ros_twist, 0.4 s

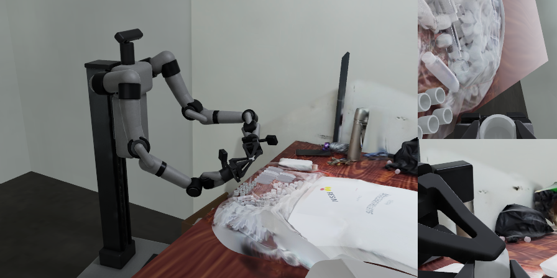R 545 -38 118, 71 57 42, 65 -75 -7, 18. L 553 -23 126, 22 -94 -26, -28 -32 90, 18. Camera 942 -1664 821, -31 89 -34, 94 33 0

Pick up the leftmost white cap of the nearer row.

right_twist: {linear: {x: 0.000, y: 0.000, z: 0.000}, angular: {x: 0.00, y: 0.00, z: 0.00}}
right_gripper: {position: 0.010}
left_twist: {linear: {x: 0.001, y: 0.004, z: 0.002}, angular: {x: 0.00, y: 0.00, z: 0.00}}
left_gripper: {position: 0.032}
